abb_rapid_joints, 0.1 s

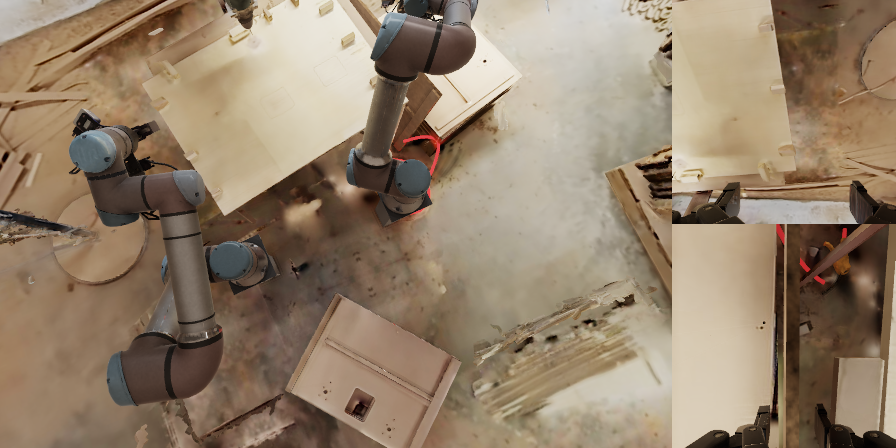R joints 50 -57 94 -114 -81 -53, 562 -549 455, -6 25 -97, -22 94 26, 39. L joints 73 -127 112 -103 -83 -15, 372 366 868, 49 -1 -87, 0 100 -2, 88. Camera -201 51 1894, 14 -6 -99, -42 -91 0
T_ROB_R: MoveAbsJ [49.9,-56.9,93.6,-114.1,-81.3,-53.4], vmax, fine, tool0;
T_ROB_R: g_MoveTo 38.6;
T_ROB_L: MoveAbsJ [72.8,-126.8,111.7,-102.9,-82.5,-15.0], vmax, fine, tool0;
T_ROB_L: g_MoveTo 87.6;

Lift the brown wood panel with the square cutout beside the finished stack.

T_ROB_R: MoveAbsJ [50.2,-55.8,94.9,-116.5,-81.3,-53.1], vmax, fine, tool0;
T_ROB_R: g_MoveTo 32.2;
